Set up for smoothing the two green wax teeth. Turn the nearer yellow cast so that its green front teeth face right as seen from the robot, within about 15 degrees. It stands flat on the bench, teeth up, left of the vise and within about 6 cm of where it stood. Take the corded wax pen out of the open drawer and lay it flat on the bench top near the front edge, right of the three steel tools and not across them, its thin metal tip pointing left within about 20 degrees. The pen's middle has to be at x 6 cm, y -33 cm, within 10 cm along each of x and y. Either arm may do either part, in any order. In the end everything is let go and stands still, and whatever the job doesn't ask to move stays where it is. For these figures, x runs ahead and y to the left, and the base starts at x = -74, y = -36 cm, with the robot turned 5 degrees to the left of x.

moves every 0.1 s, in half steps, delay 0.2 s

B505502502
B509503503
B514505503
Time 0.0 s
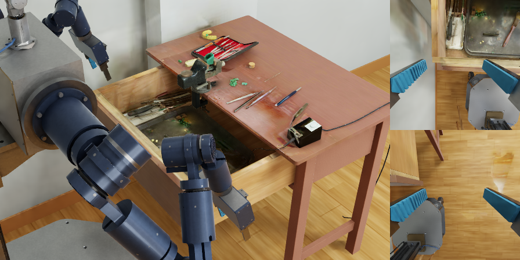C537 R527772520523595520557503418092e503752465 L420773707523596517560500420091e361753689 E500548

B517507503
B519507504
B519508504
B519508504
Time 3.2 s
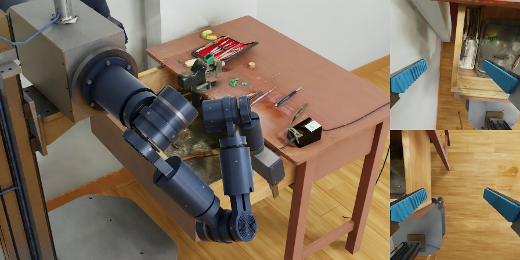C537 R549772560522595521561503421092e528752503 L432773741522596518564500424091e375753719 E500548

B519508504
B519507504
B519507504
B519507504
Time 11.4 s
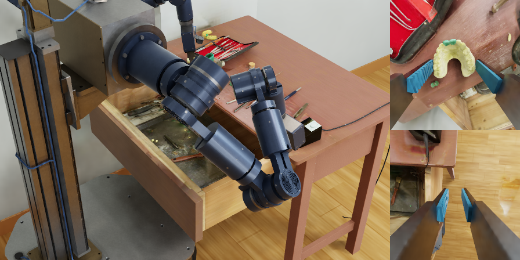C537 R566773594522595522564503423021e555742525 L500786746513599498496499400067e425732741 E500548

L497496500500532500490
L497496500500536500490
L499498502500536500490
L499498502500536500490
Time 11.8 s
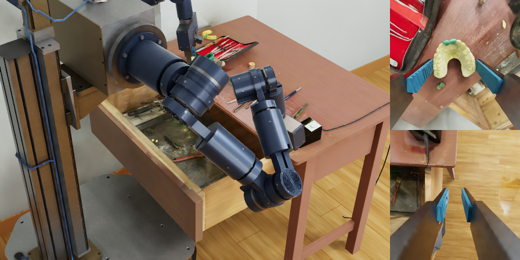C537 R566773593522595522564503423021e556741525 L500785746512599495474499403067e425730744 E500548

L500496500500538500490
L500496500498536499490
L499498502498536499490
L497498500500536500490
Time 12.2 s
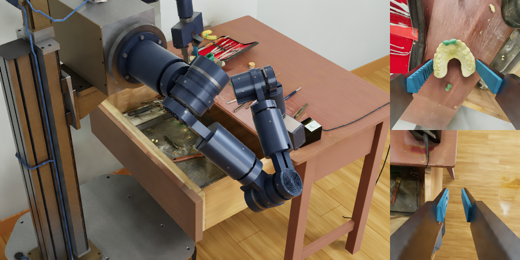C537 R566773593522595522564503423021e556741525 L499784746511599491447498415067e425727747 E500548

L500496500500536500490
L500498500500536500490
L499498502500536500490
L499496502500536500490
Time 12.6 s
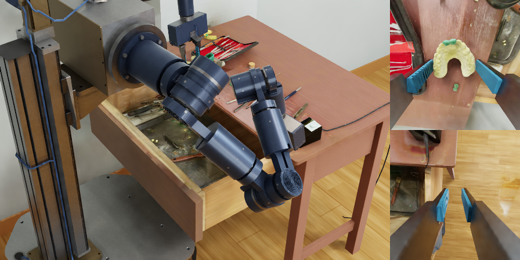C537 R566773593522595522564503423021e556741524 L499784746508599488425498434067e425724748 E500548

L499496502501536498490
L500498500501520498490
hold
hold
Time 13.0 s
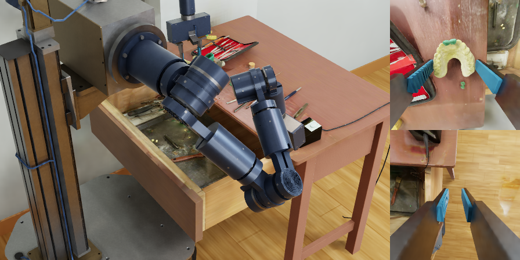C537 R566773593522595522564503423021e556741524 L498784746506599487412499453067e426721749 E500548

hold
L500512500
L500524500
L499522502
L499514502
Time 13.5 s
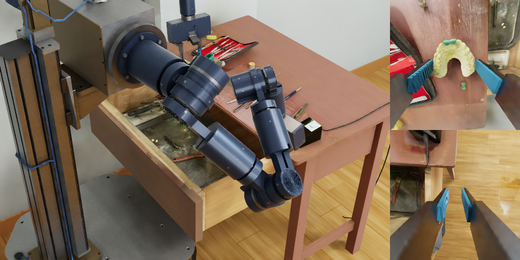C537 R566773593522595522564503423021e556741524 L499786746506599487412499453067e426721749 E500548

L500512500
L500506500499500502514
L500502500499500502513
L500500500500500500508
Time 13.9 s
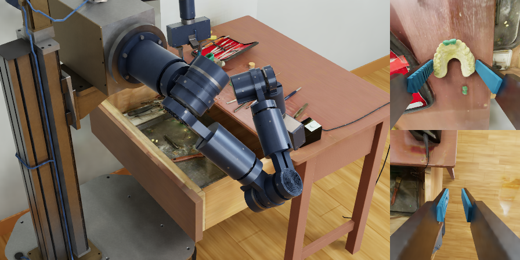C537 R566773593522595522564503423021e556741524 L498789746505599487412498453072e426722749 E500548

hold
hold
hold
L500464500
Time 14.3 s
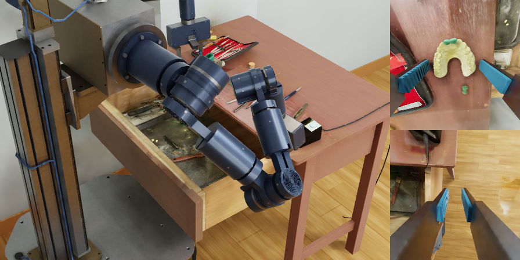C537 R566773593522595522564503423021e556741524 L498789746505599487412498453081e426721749 E500548

L500426500
L502412501
L502414501
L502452501
L502488501
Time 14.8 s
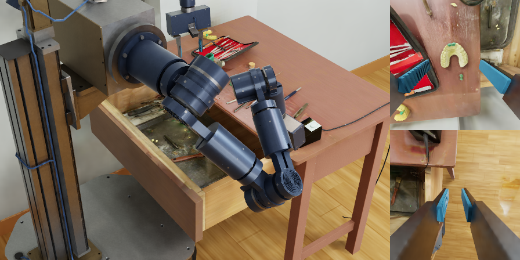C537 R566773593522595522564503423021e556741524 L498772747505599487412498453081e428716750 E500548

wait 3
R499502502e500502503
R490510505497506503500e499504510
R482518508498512506500e499508523
R476524516495514506500e497514531
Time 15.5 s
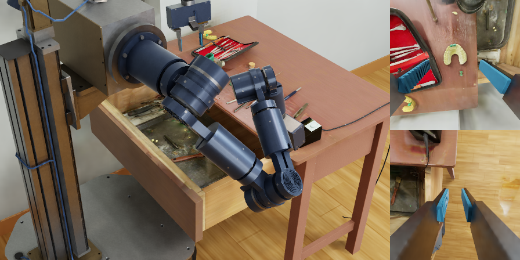C537 R565773594521595521563503422021e556741526 L498770747505599487412499453081e428714751 E500548

R467530519493518508500e498516543
R462534523493520505500e494520547
R459536523492522503500e490520555
R454534526492524503500e489520562
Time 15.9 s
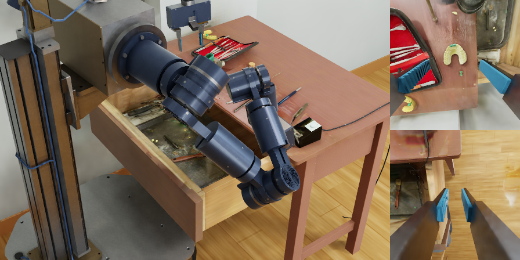C537 R558780598519597514551503414021e555744534 L498770747505599487412499453081e428714751 E500548

R451532529492526501500e485518569
R451528529491526495500e483516572
R453522531494526492500e480514572
R454516532496526489500e476512571
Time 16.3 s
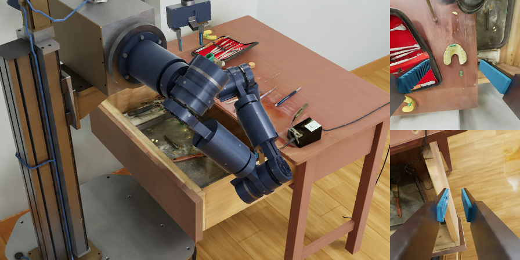C537 R548787603521598503531497405021e552748548 L498770747505599487412499453081e428714751 E500548

R456510530499524486500e473510572
R458506530502522483500e472506566
R463502531503520481500e472502563
R467498529506518484500e472502557
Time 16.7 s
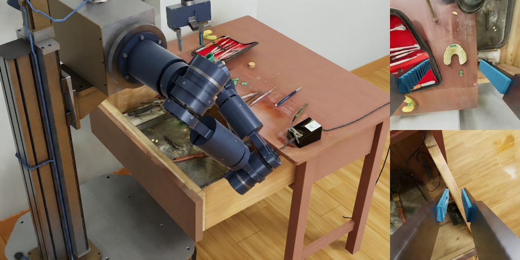C537 R538790610530595497511493401021e547750563 L498770747505599487412499453081e428714751 E500548

R469494526507516485500e474500549
R475492523507514485500e475498544
R480492520506510487500e479498534
R485494514506506490500e485498524
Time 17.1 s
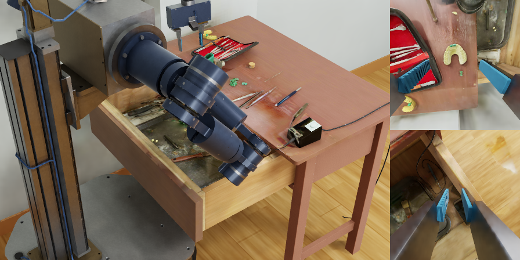C537 R532789615541591496496498400021e541750573 L498770747505599487412499453081e428714751 E500548

R491496508505502494500e491500513
R496498505e496500505
hold
hold
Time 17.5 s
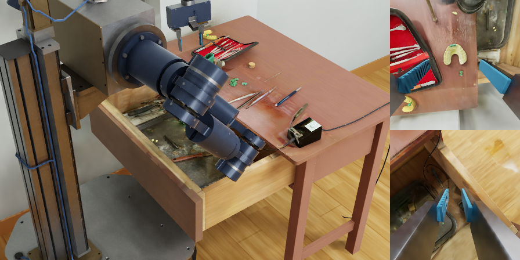C537 R530788617546589498493501400021e539750577 L498770747505599487412499453081e428714751 E500548

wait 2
R500508503e500500500
R500526513497500503500e501500498
R502550525495498503500e504498498
R507572535495494503500e507498498
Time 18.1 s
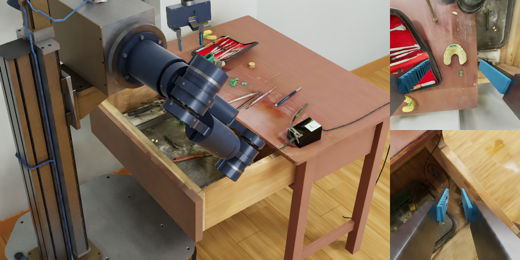C537 R530790618545589497494500400021e539750577 L498770747505599487412499453081e428714751 E500548

R516586537496492502500e510498495
R528596538496494502500e510496495
R540600537497494500500e510496495
R551596530497492497500e507498495
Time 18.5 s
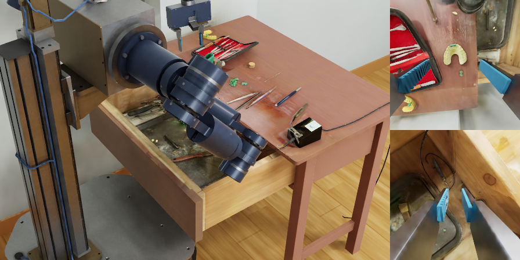C537 R533809627543590496499496400021e541749576 L498770747505599487412499453081e428714751 E500548

R556588524497492497500e507498495
R552572519500492497500e507498495
R545552512500494497500e507498495
R526530507e504498498
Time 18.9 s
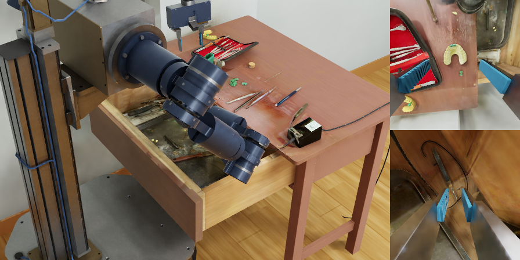C537 R544828632545589497505495400020e542749576 L498770747505599487412499453081e428714751 E500548

R509510502e501500498
hold
hold
hold
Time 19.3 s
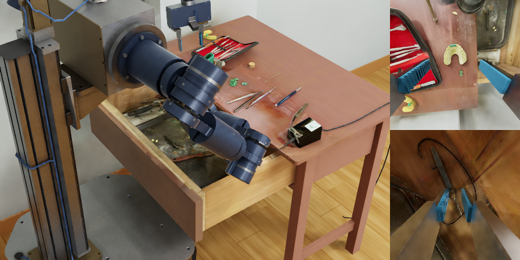C537 R548831633546589498506494400020e543748575 L498770747505599487412499453081e428714751 E500548

hold
R503500500500498500509
R503500503500498500509
R505502504
R505502504
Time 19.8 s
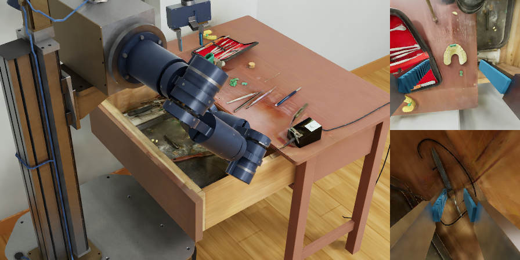C537 R549831633546589498506494400029e543748575 L498770747505599487412499453081e428714751 E500548

R503500503
R503500503
R503500503
R503500503
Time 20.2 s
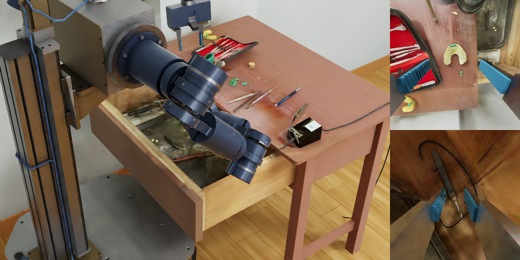C537 R550832634547588498506494400029e543748575 L498770747505599487412499453081e428714751 E500548

R505502504
R505502504
R503500503
R503500503
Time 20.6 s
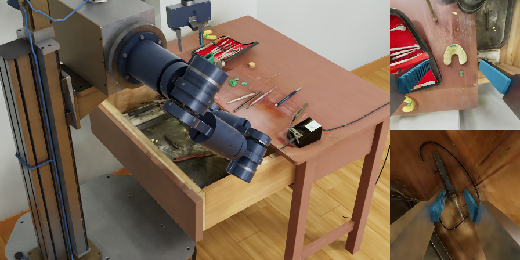C537 R550832634547588498507494400029e543748576 L498770747505599487412499453081e428714751 E500548

R503500503
R503500503
R505502504
R505502504
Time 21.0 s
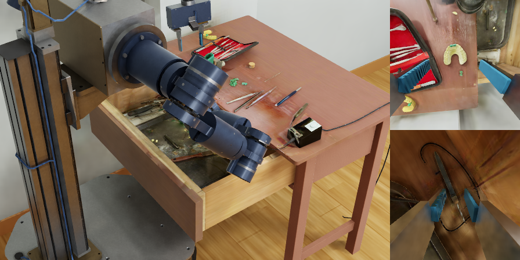C537 R551832635547588498507494400029e543748576 L498770747505599487412499453081e428714751 E500548

R503500503
R503500503
R503502503
R503502503
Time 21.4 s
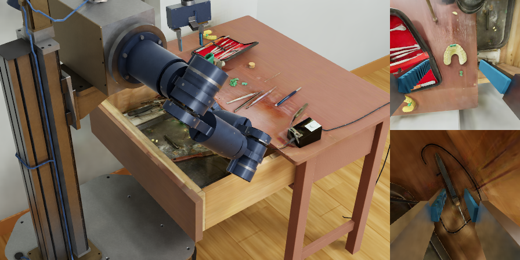C537 R552832635547588498507494400029e543747577 L498770747505599487412499453081e428714751 E500548

R502502501
R500504500
hold
R499504502
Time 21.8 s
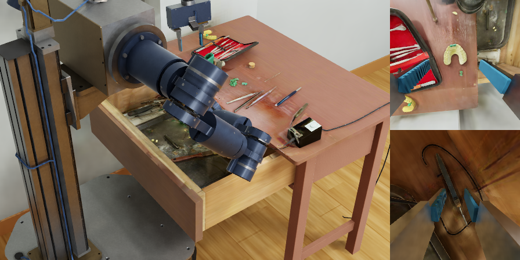C537 R552833636547589498506494400029e543747577 L498770747505599487412499453081e428714751 E500548

R499504502
R500502500
R502504501
R500506500
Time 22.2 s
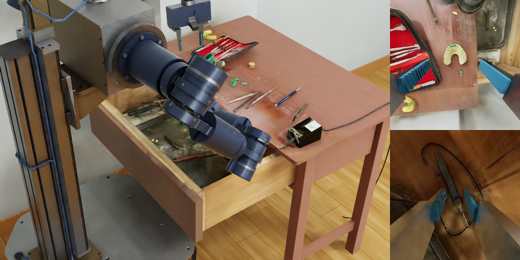C537 R552833636546589498506494400029e543747577 L498770747505599487412499453081e428714751 E500548

hold
R500502500
R500504500
R500504500
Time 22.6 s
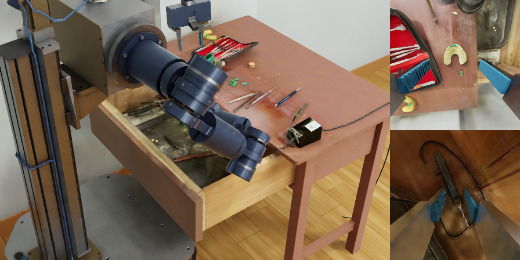C537 R552834636546589498506494400029e543748577 L498770747505599487412499453081e428714751 E500548

R502504501
hold
R500502500
R498504499
